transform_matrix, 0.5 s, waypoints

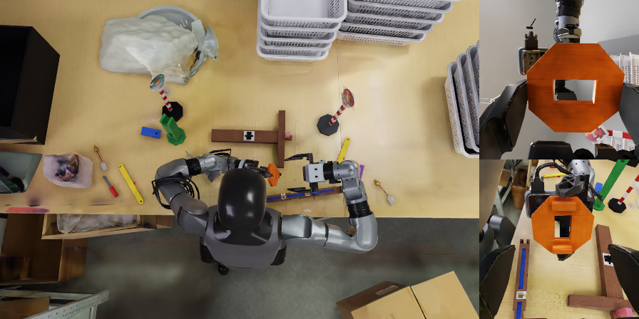R 162 -121 242, -8 90 -44, 97 17 16, 81. L 161 -75 221, -18 -91 38, 24 -41 -88, 70. Camera -48 9 1340, 21 2 -98, 10 -100 0
right matrix: -0.222 0.971 -0.083 0.162 0.410 0.171 0.896 -0.121 0.885 0.165 -0.436 0.242; gripper: 0.081
left matrix: -0.955 0.238 -0.177 0.161 0.066 -0.414 -0.908 -0.075 -0.289 -0.879 0.379 0.221; gripper: 0.070

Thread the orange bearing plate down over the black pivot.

right matrix: -0.143 0.989 -0.027 0.185 0.444 0.089 0.892 -0.127 0.885 0.116 -0.452 0.226; gripper: 0.082
left matrix: -0.980 0.175 -0.100 0.169 0.033 -0.351 -0.936 -0.071 -0.198 -0.920 0.338 0.215; gripper: 0.029
